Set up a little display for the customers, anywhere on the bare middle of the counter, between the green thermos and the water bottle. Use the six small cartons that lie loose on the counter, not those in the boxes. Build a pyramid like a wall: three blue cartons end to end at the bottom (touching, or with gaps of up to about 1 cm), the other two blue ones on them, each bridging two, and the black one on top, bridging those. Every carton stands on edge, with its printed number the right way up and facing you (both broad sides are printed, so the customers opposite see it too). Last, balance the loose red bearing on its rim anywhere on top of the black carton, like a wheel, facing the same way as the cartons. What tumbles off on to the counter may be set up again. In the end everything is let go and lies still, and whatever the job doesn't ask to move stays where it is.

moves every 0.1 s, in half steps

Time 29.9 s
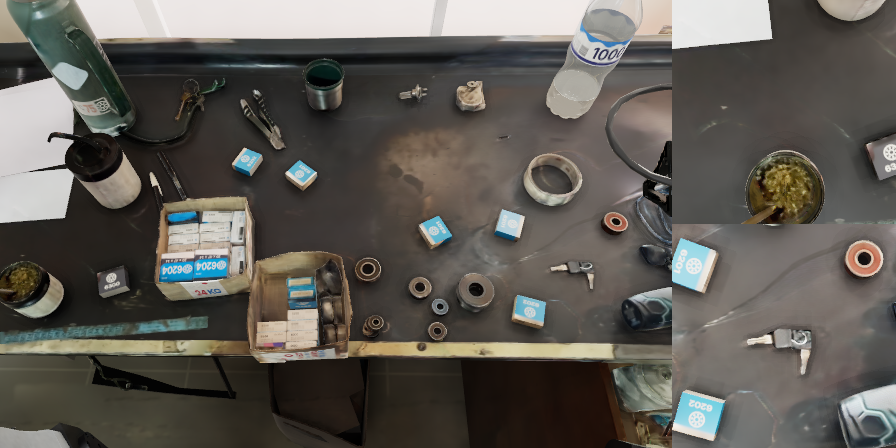C561 R594609318499589546600501500098 L387608322499589546600502499098

R485522486493496502460
R473546470487492503460
R468548464485490502478
R466546466489494501500
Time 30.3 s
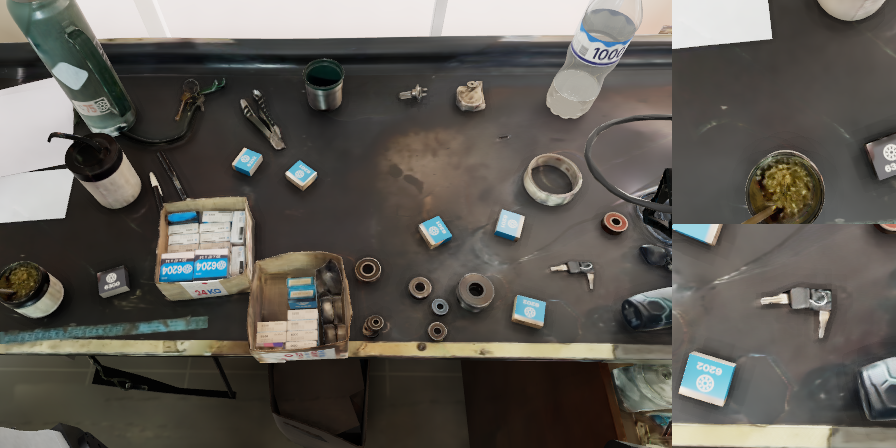C561 R592617314496592538600503502057 L387608322499589546600502499098

R465550468491498502500
R465560468491502502500
R479540480
R481544484499510498500
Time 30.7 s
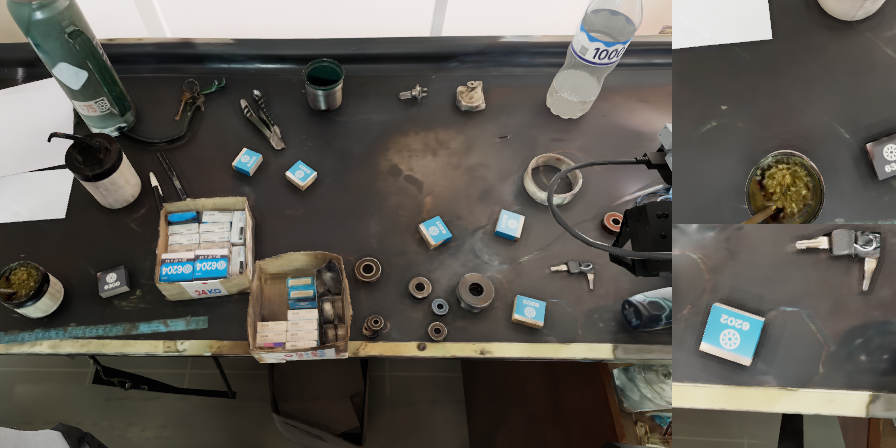C561 R585628308493595530600506504055 L387608322499589546600502499098

R482552489501516496500
R478566483499520496500
R487546488501520496500
R487546488501520496500
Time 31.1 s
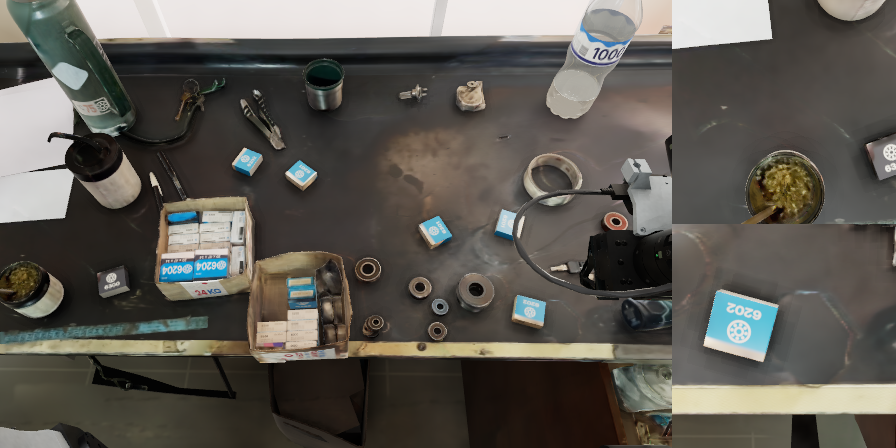C561 R581639305496596528600505498055 L387608322499589546600502499098

R486554490504522495500
R481568484500522494500
R489548489502520494500
R490548491504522493500
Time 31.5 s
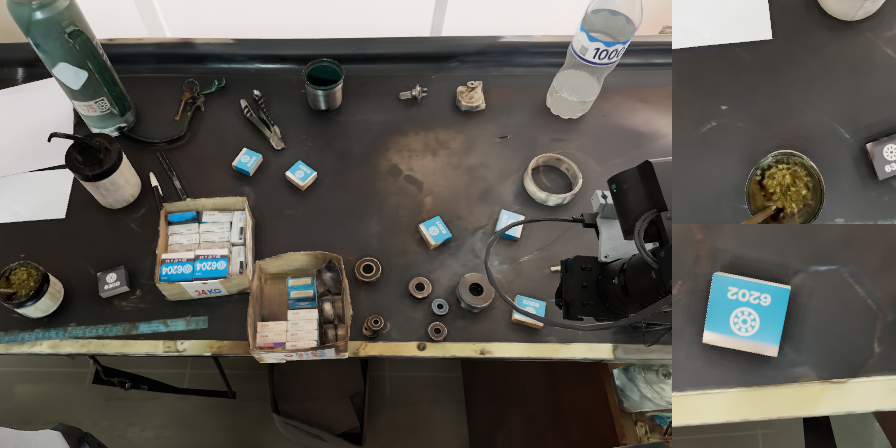C561 R577650303499597526600503491055 L387608322499589546600502499098

R485552494508522494500
R484560489506522493500
R490548493506520493500
R491536502510520494500
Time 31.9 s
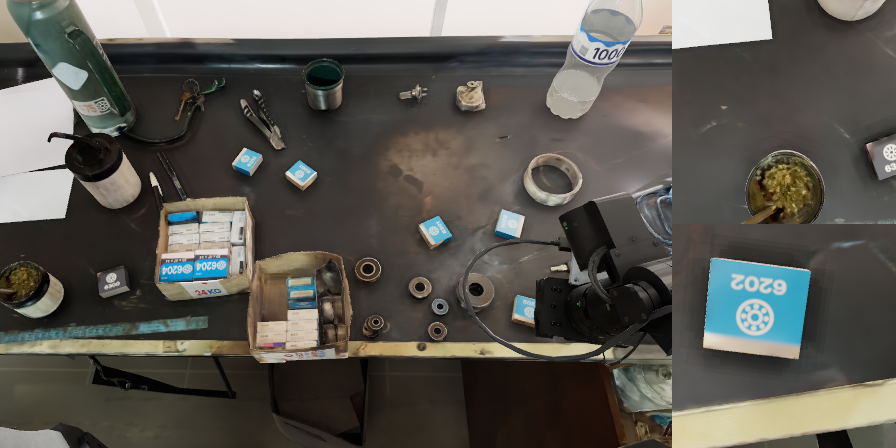C561 R574660300503597526599501486055 L387608322499589546600502499098

R492528508511520497500
R493526509511518497500
R495522509511516497500
R496518507509514496500
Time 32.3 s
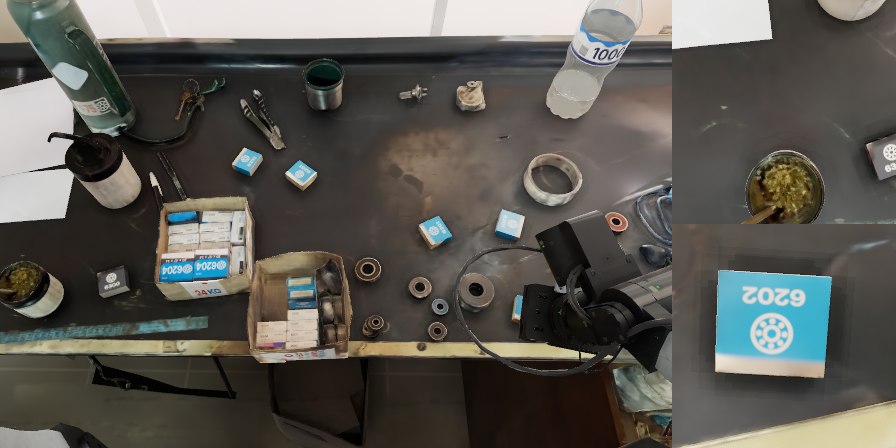C561 R572666301505595530598502478055 L387608322499589546600502499098

R498514508507512496500
R498512508507512496500
R498512508507510496500
R498512508509510496500
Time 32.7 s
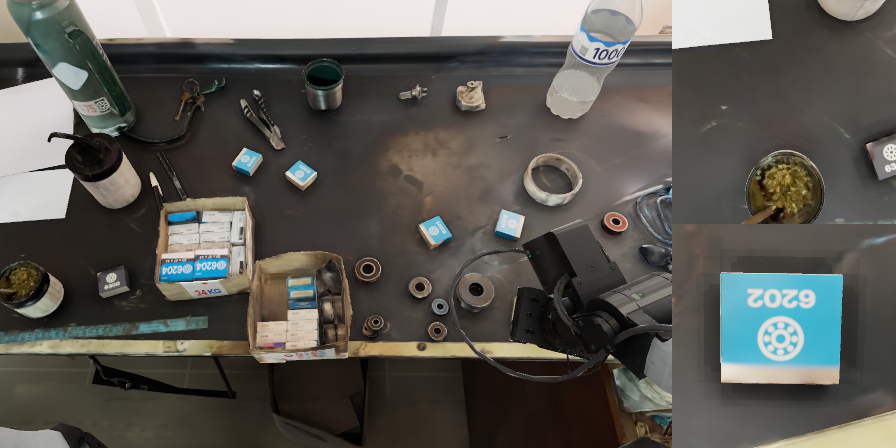C561 R571668301507595531597502475055 L387608322499589546600502499098

R498510508507508496500
R500504506505506497500
R502500507505504497500
R502498507505504497500
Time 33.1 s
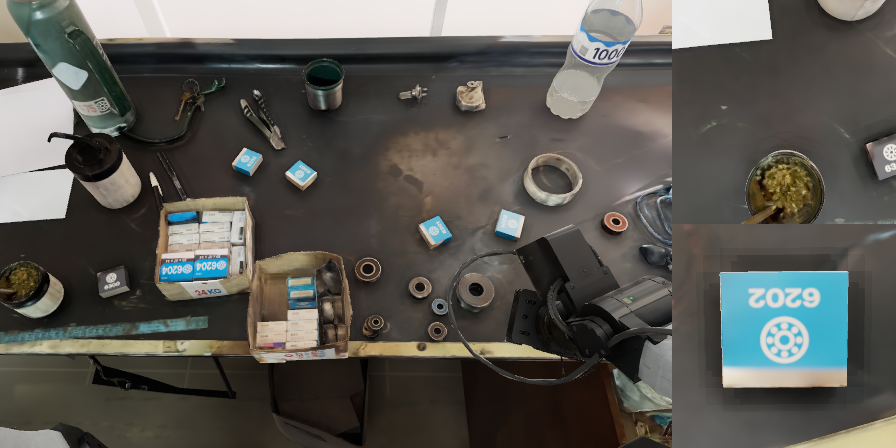C561 R570670301507594532596502472055 L387608322499589546600502499098

R504498507505502497500
R504496509505502497500
R502496507505502497500
R502496507
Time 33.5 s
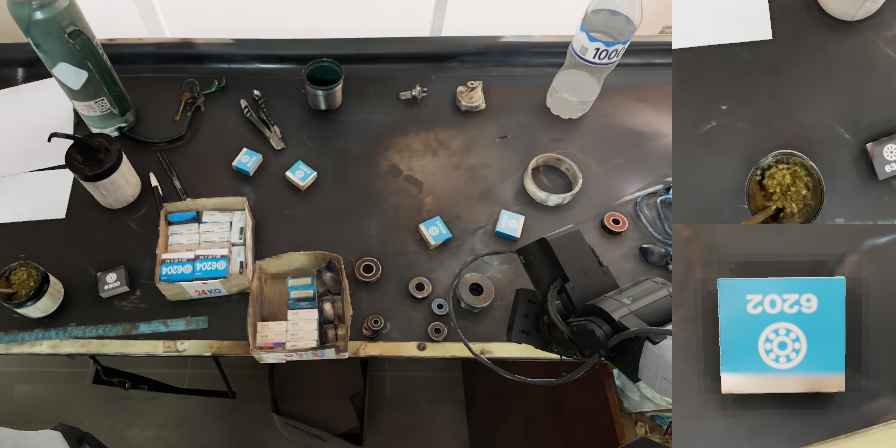C561 R571670302508594533596502472055 L387608322499589546600502499098

R501498504
hold
hold
hold
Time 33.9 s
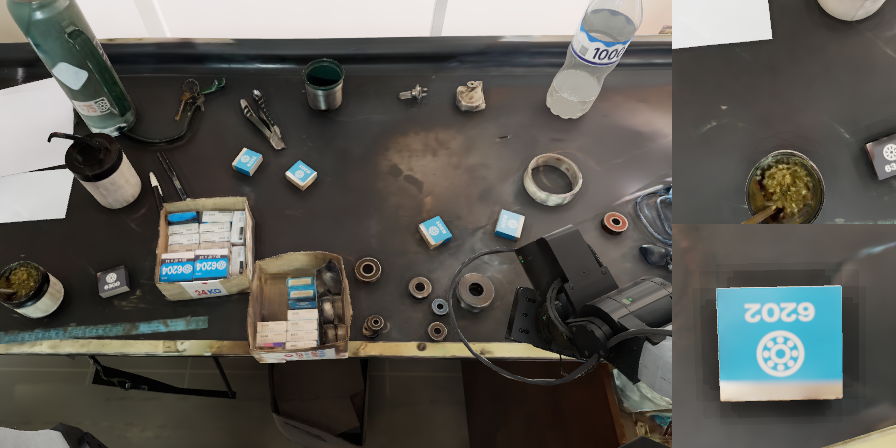C561 R571669302509594534596501471055 L387608322499589546600502499098

hold
R506514514
R511526526
R516534525
R513530514
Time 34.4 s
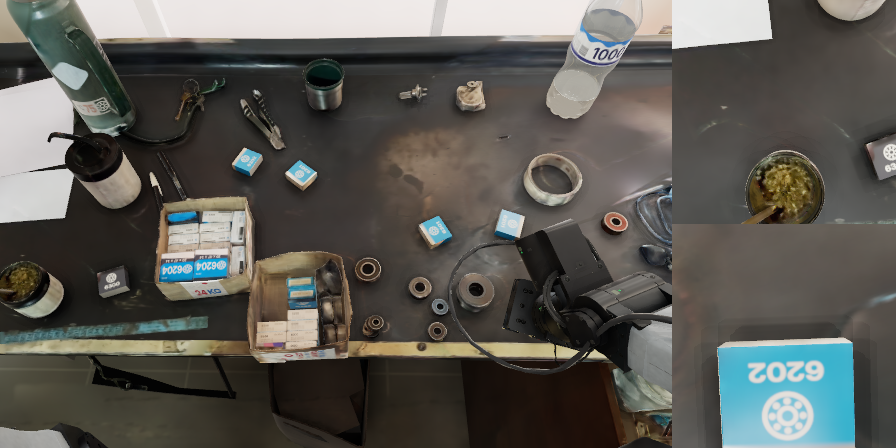C561 R572672306510593536595502470055 L387608322499589546600502499098

R508526508
R505524505
R503524503
R502522501
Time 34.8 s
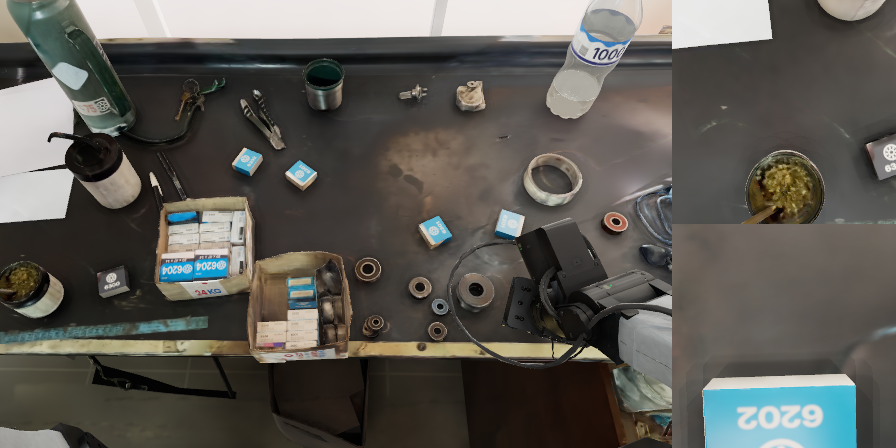C561 R573676309510593536595501470055 L387608322499589546600502499098

R500520500
R500520500
R500520500
R502518499
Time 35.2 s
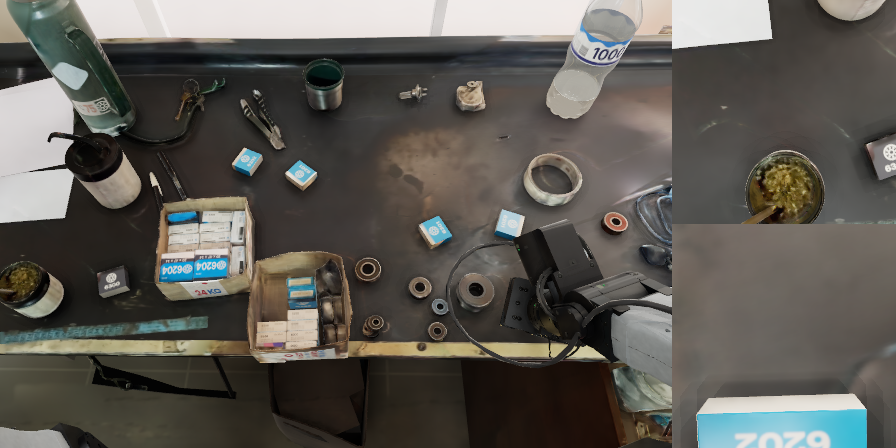C561 R573679310510593535596501470055 L387608322499589546600502499098

R501512498
R499508496
R499506498
R499504498
R499504498
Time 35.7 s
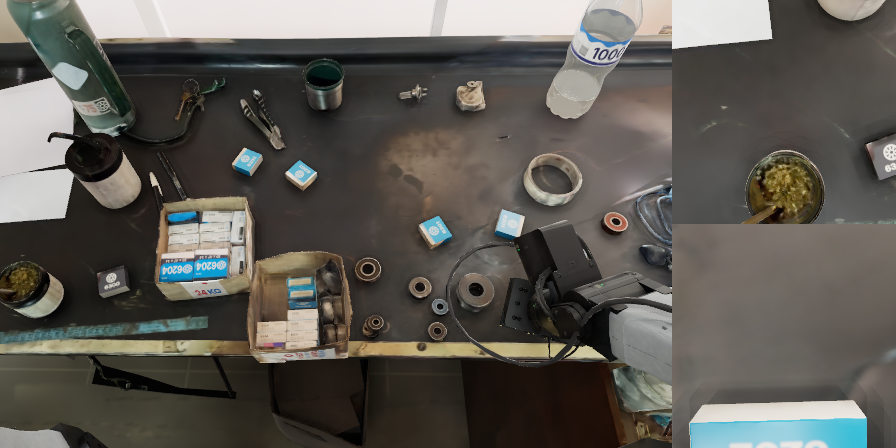C561 R573679310510593535596500471055 L387608322499589546600502499098

R499504496
R499504498
R499502498
hold
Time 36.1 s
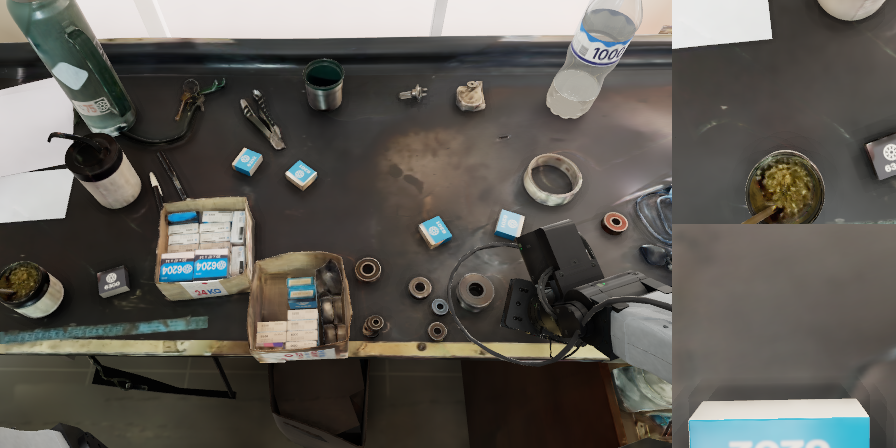C561 R573680310509594534596502472055 L387608322499589546600502499098

hold
R501500498501500498495
R501502498501500498495
R500500500501500498493
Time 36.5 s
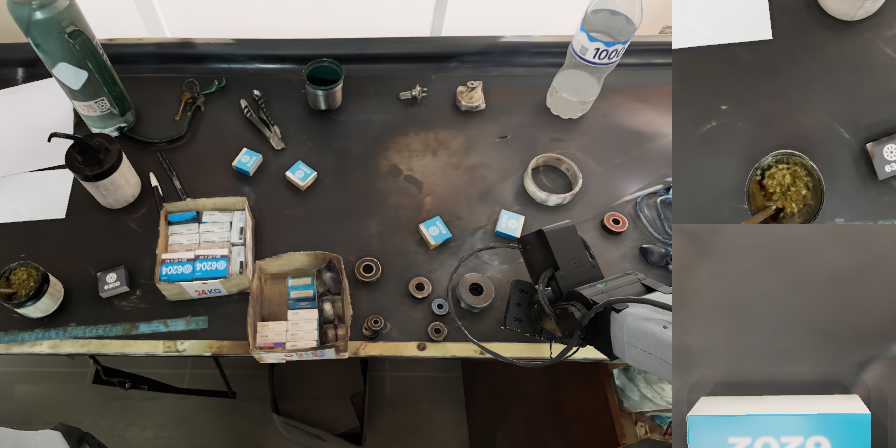C561 R573680309508594534596502472049 L387608322499589546600502499098

R502500501502502499493
R501498502502502499493
R501498502502502499493
R501498502502502499493
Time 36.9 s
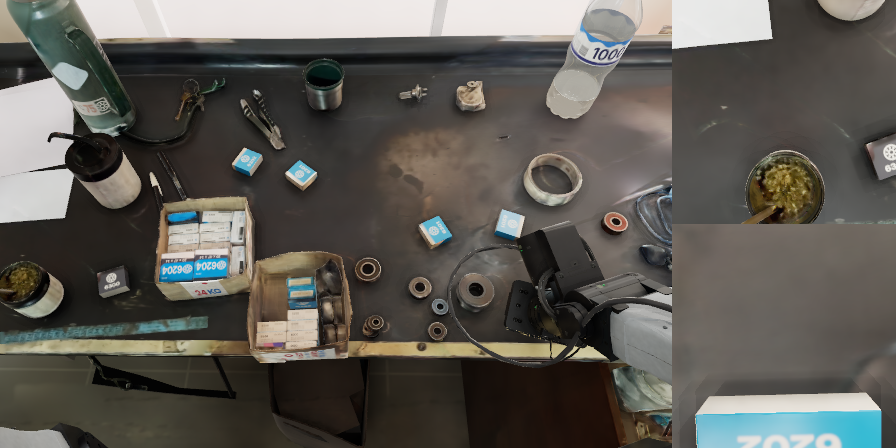C561 R573680309508594534596501472039 L387608322499589546600502499098

R501498502502502499493
R501498502501502498493
R501498502500500500493
R499498502500500500493
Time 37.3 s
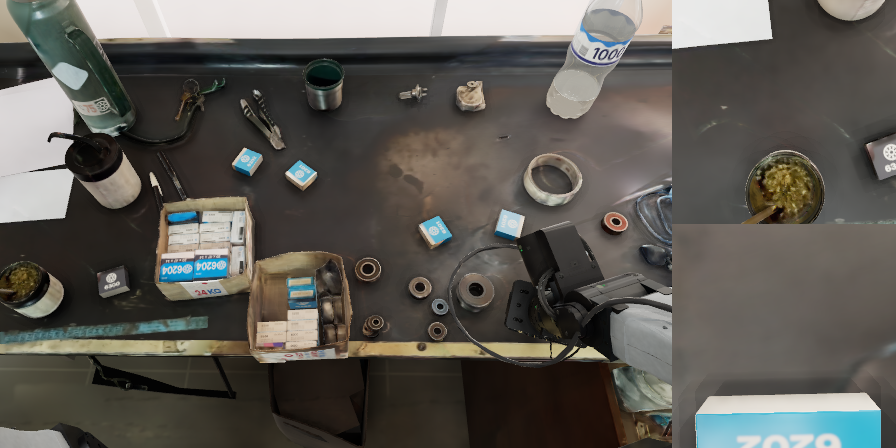C561 R573680309509594534596501471034 L387608322499589546600502499098

R499498502500500500495
R494480515508500502495
R489464530515500504506
R483432553526500509500
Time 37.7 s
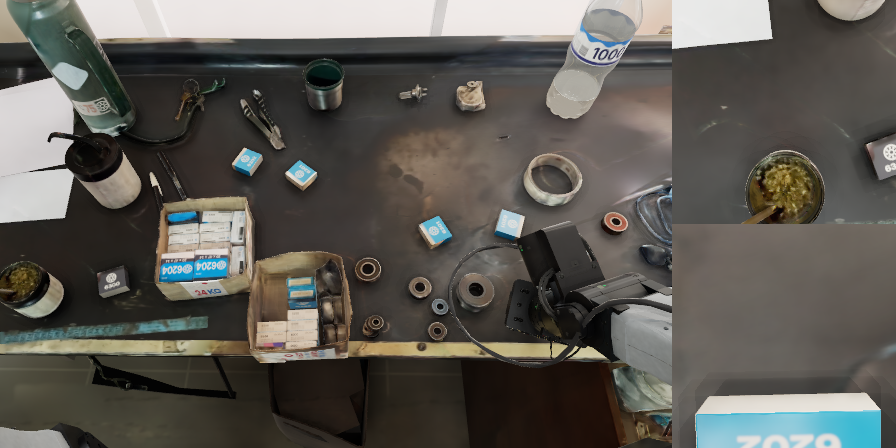C561 R573679310509593535596502471035 L387608322499589546600502499098

R475402574536500512500
R468380586538498513500
R464374585532496511500
R474418542506492502500
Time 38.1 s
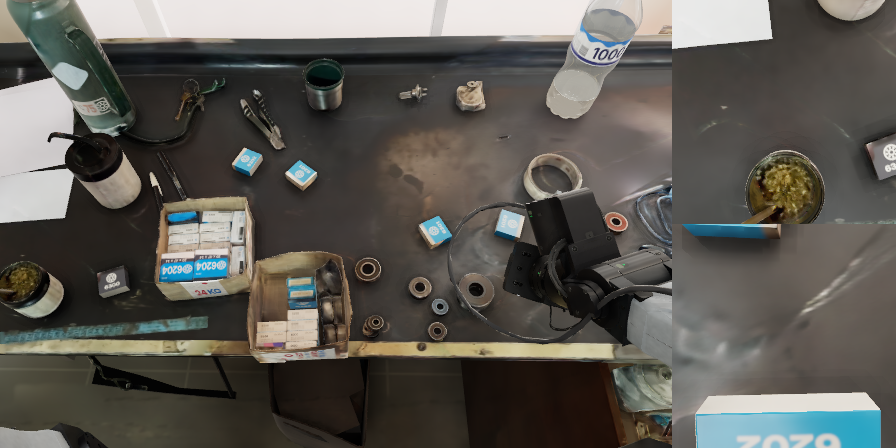C561 R570666320505587549595510472035 L387608322499589546600502499098

R482460503485486494500
R474488497478474490500
R459488513481460493500
R436480534490450497500
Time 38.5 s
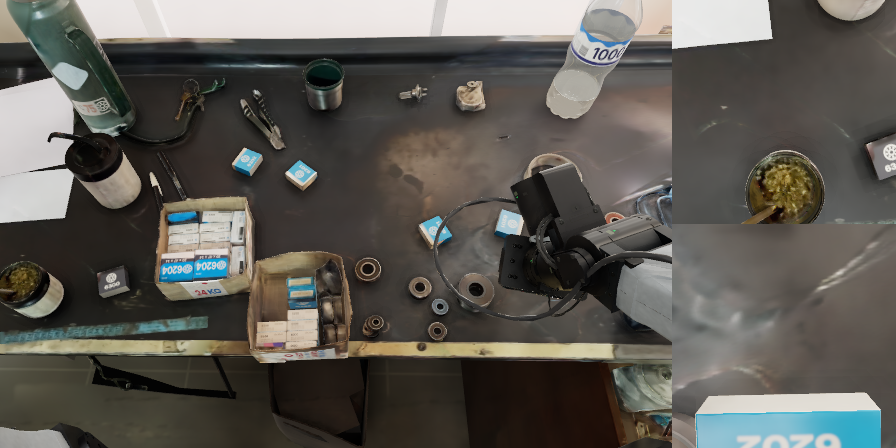C561 R568664319506592539598502479035 L387608322499589546600502499098

R425482539492444500500
R412488542494442500500
R407490543496442501500
R426490533497454503500
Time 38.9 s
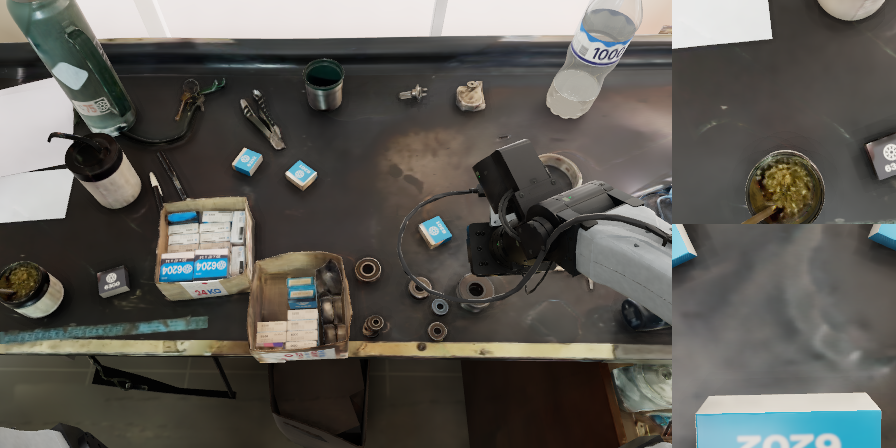C561 R557664325499594534600499505035 L387608322499589546600502499098

R426490535499458504500
R418488541501460504500
R411490544502460507500
R410490546502460507500
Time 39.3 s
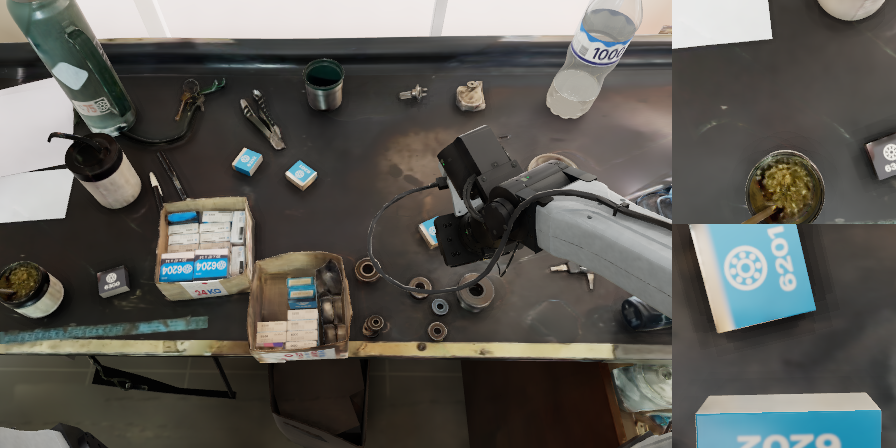C561 R545665331493595532597498525035 L387608322499589546600502499098

R410490548504462507500
R403490552506462510500
R423490539504470509500
R423490537504472509500
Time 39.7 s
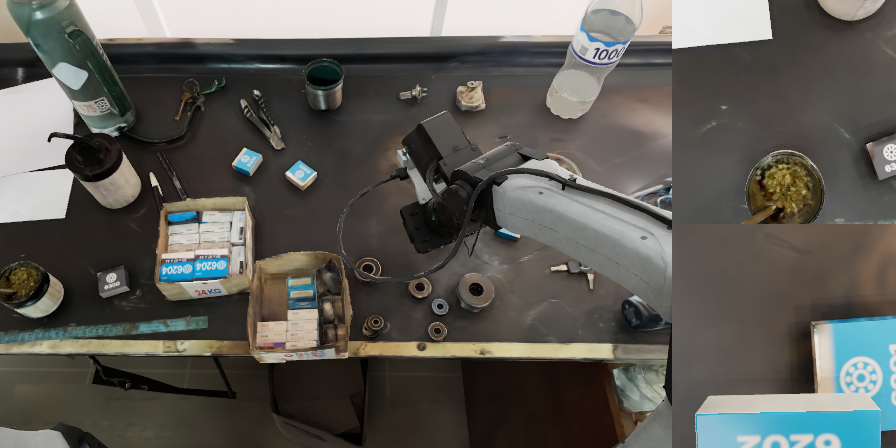C561 R534666337488594531592499539035 L387608322499589546600502499098

R418490541504472507500
R404492548504468507500
R422492534502472507500
R425496531502472507500
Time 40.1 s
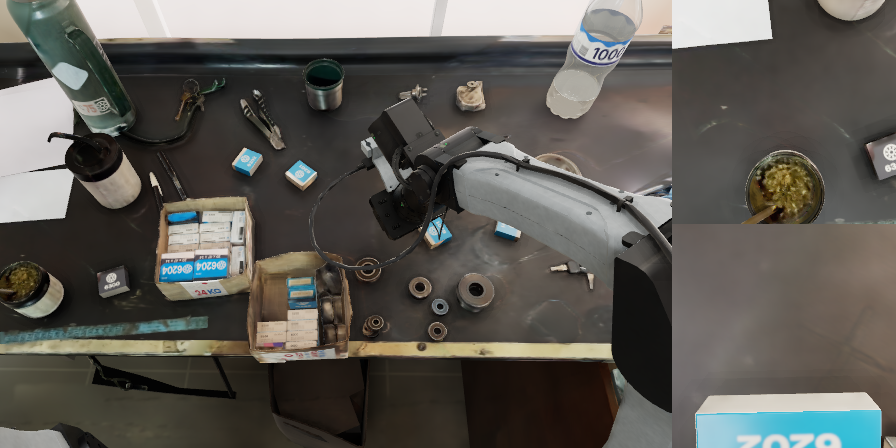C561 R523667344483593532587499550035 L387608322499589546600502499098

R421498532500472506500
R408502539500468506500
R425502525498472506500
R437514516496474505500
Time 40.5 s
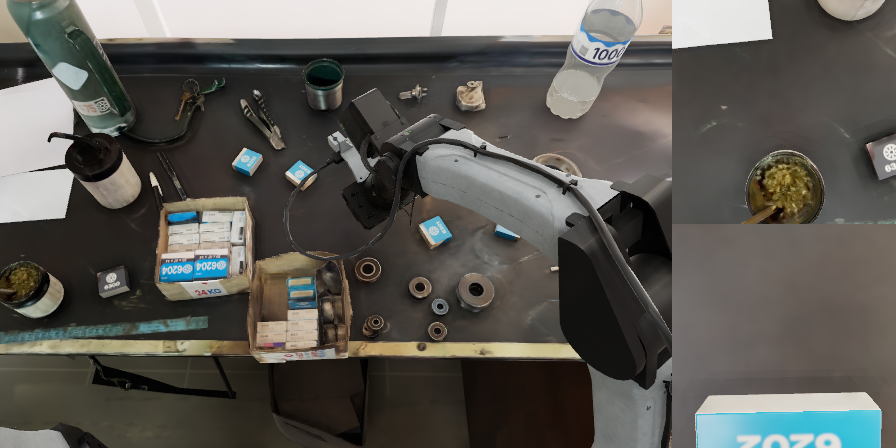C561 R513669349480593530581498559035 L387608322499589546600502499098

R446522508495476503500
R448528508493476502500
R454526502493478502500
R462520502496482505500
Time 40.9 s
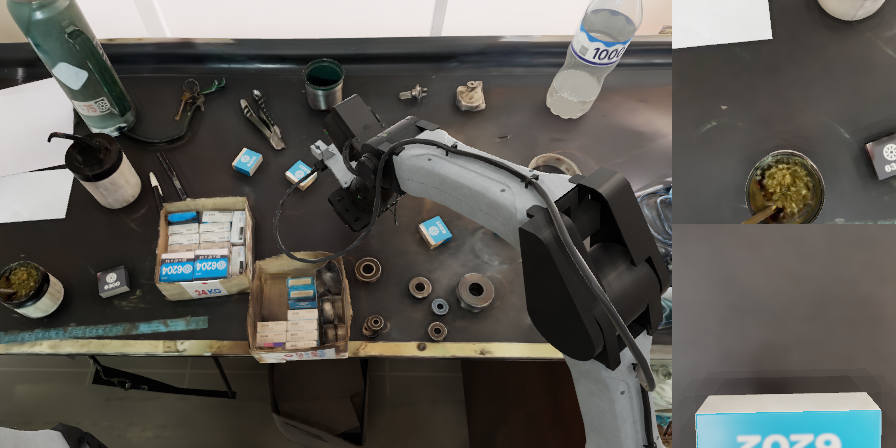C561 R508675350480594526576498565035 L387608322499589546600502499098

R470514502498486506500
R474510505500490508500
R476512506500490508500
R477510502498492508500
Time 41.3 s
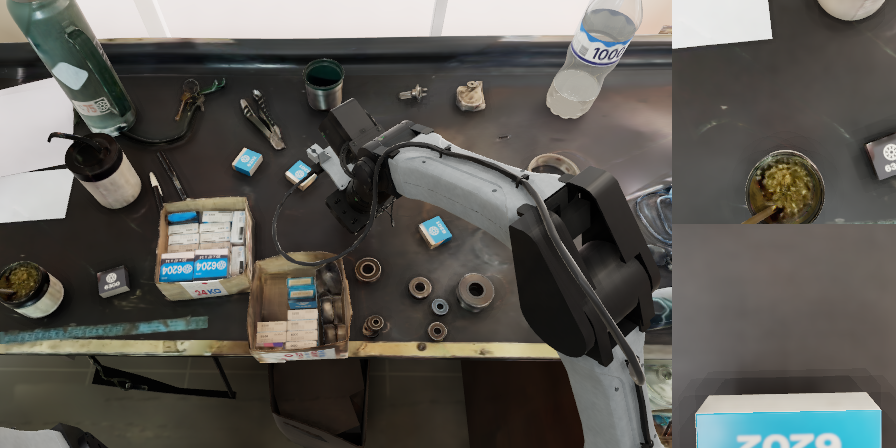C561 R507677351479594526574498567035 L387608322499589546600502499098

R479514500498492506500
R479518500500492506500
R481518501500492506500
R485518494496492505500
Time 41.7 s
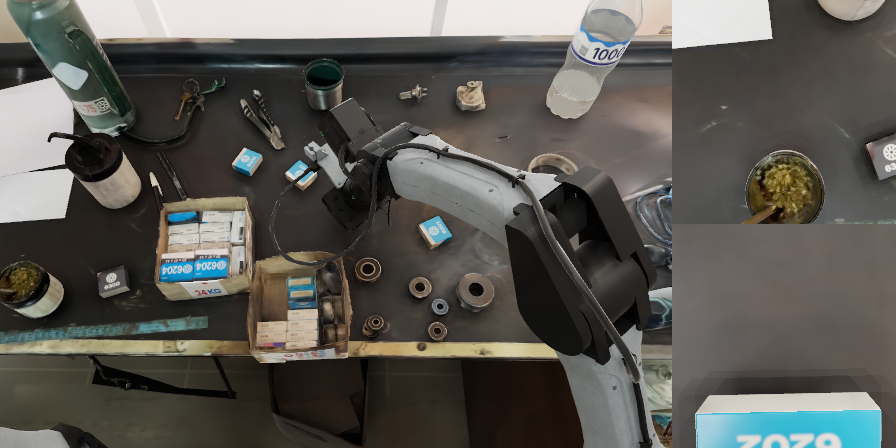C561 R505677353476593529574498567035 L387608322499589546600502499098

R491520487493492502500
R491520487493494502500
R491520487493494502500
R491518487493494502500
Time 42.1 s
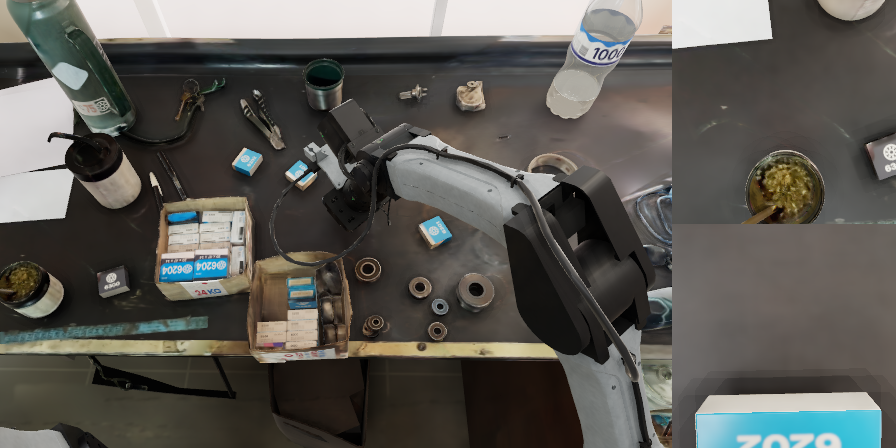C561 R505678353476593528574499568035 L387608322499589546600502499098

R493516488493494502500
R494508492496496501500
R495502495
hold
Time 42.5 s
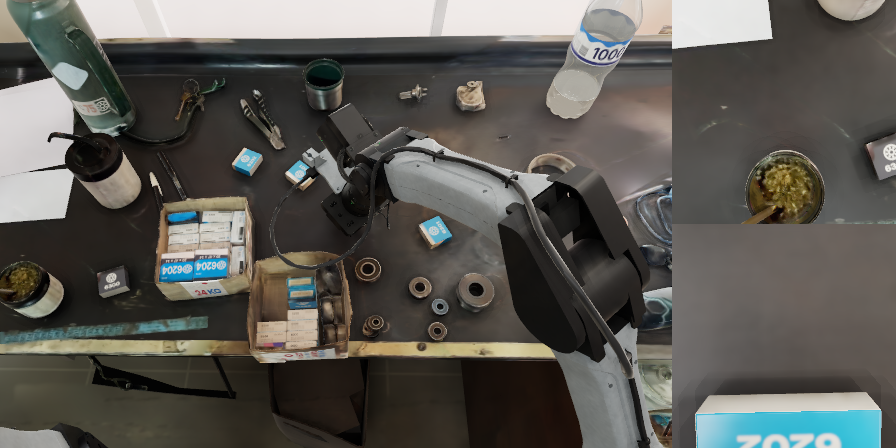C561 R504680352475593525572501569035 L387608322499589546600502499098

hold
hold
hold
hold
R501498502500500500529 L528512504497510497466
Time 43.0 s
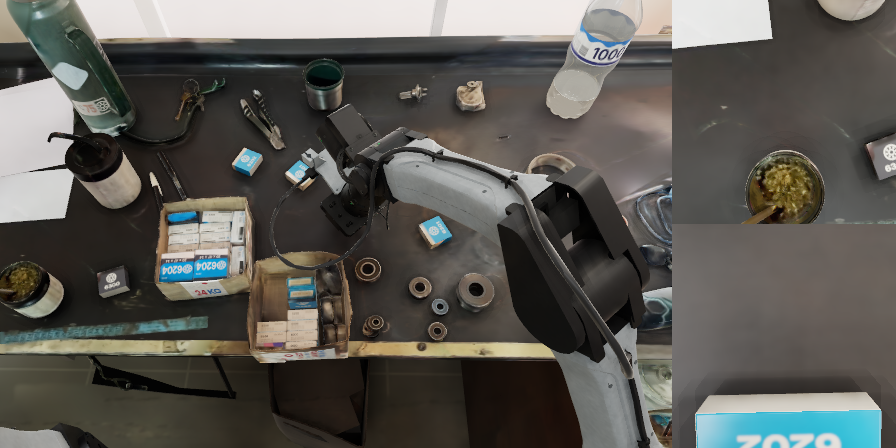C561 R504680351475593525572501569042 L387608322499589546600501499089

R501498502500500500529 L556522507493518496466
R501500502500500500515 L564526508493520496484
R499498502 L571522507493528502500
L575522506495536509500
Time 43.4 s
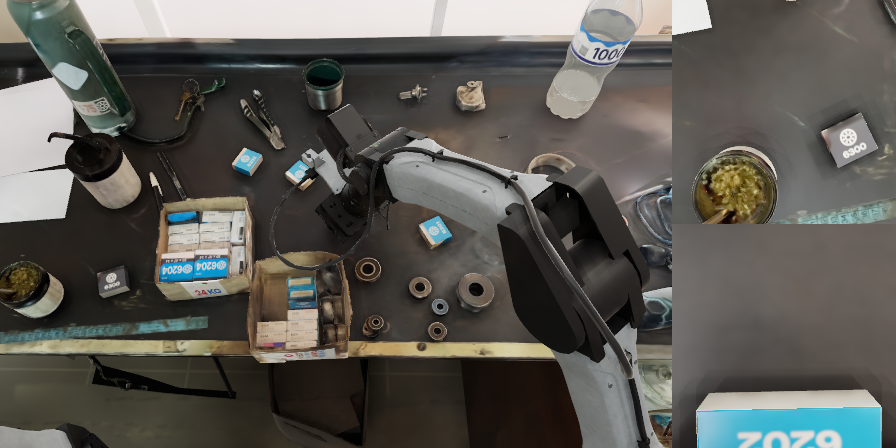C561 R504680351475594525572501569063 L397614324507592540599498487064

L555512505497530510500
R493480510505500504500 L551514504497532512500
R486460519510500507500 L554520507496536515500
R482438526512500510500 L568528511495546517500
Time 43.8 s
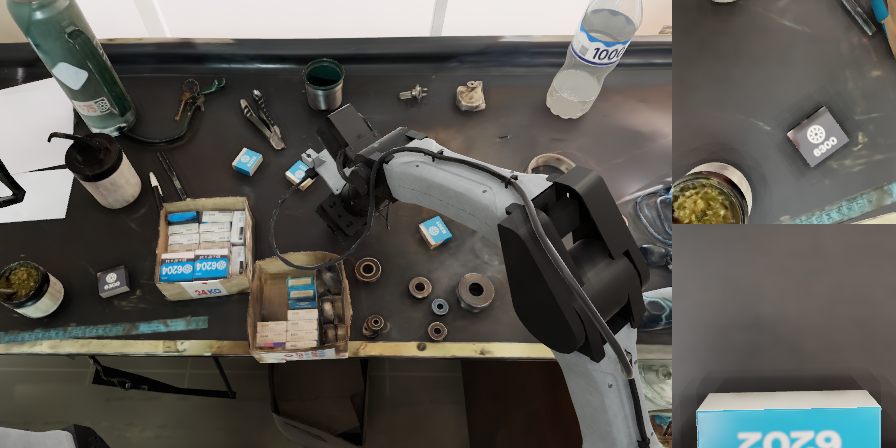C561 R504679352474593525572501570063 L407618326510593534595501468064

R479416531516500511500 L568528509497548518500
R482406526514500510500 L566528508497548518500
R488402520512500510500 L566526508497548518500
R492396512516500511500 L566526508497550518500
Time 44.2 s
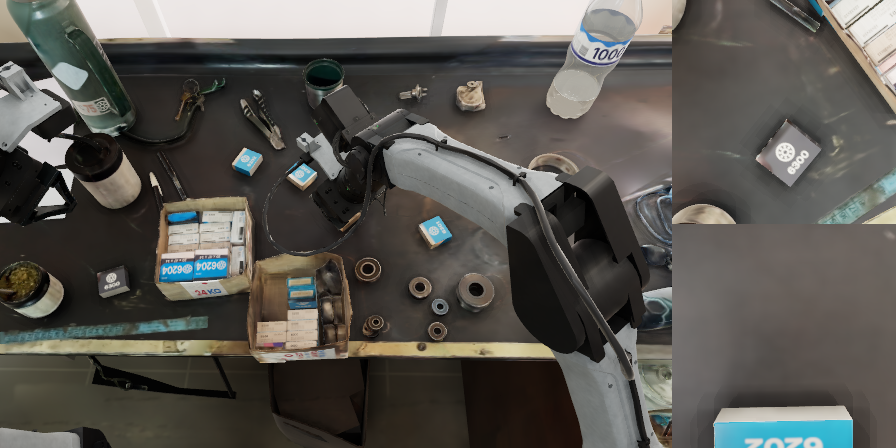C561 R502673354474593526572501570063 L418624328512595528585505447064

R494386507519500514500 L564528509497550518500
R514404481512500510500 L557530510497544518500
R531426457505500504500 L551530510498540516500
R544456438498500499500 L543532510496534515500
